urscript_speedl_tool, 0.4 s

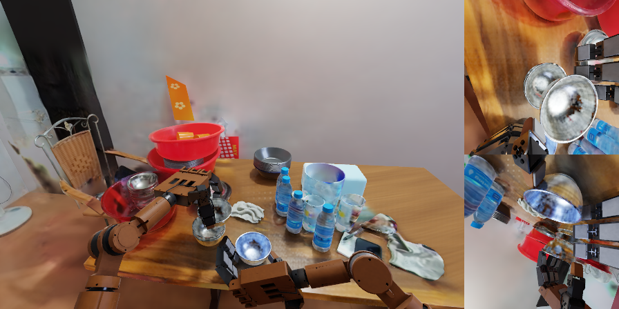R 75 603 485, 20 2 98, 87 45 -19, 78, tips -131 -42 140, -186 -135 127, -159 -163 127, -132 -187 115. L -96 515 563, 11 97 -24, -41 26 87, 82, tips -129 46 139, -191 156 111, -147 169 125, -120 193 115. Base. Camera 657, -1 45 89, 100 2 0

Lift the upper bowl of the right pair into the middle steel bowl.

speedl(in_tool([0.000, 0.000, 0.000, 0.00, 0.00, 0.00]), a=5) # right
rq_move(82) # right
set_thumb([0.000, 0.000, 0.000]) # right
set_index([0.000, 0.000, 0.000]) # right
set_middle([0.000, 0.000, 0.000]) # right
set_ring([0.000, 0.000, 0.000]) # right
speedl(in_tool([0.049, 0.039, 0.003, 0.10, -0.01, -0.20]), a=5) # left
rq_move(85) # left
set_thumb([0.000, 0.000, 0.000]) # left
set_index([0.000, 0.000, 0.000]) # left
set_middle([0.000, 0.000, 0.000]) # left
set_ring([0.000, 0.000, 0.000]) # left
set_base([0.000, 0.000, 0.000])
